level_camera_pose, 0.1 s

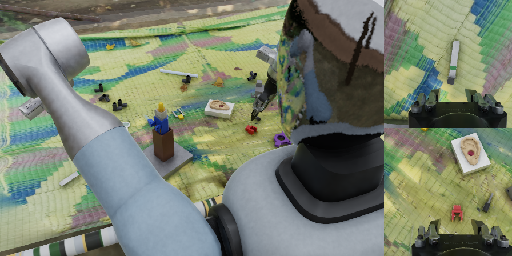R 222 789 968, -22 96 16, 61 1 79, 57. L -341 767 780, 7 99 12, -76 -3 65, 47. Camera 883, 0 66 75, 100 0 0
R556697492478596516561501579057 L415692445507599512424497565047

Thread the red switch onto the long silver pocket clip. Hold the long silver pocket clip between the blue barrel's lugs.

R556700493480597516561500579058 L414693447507599511427498568047
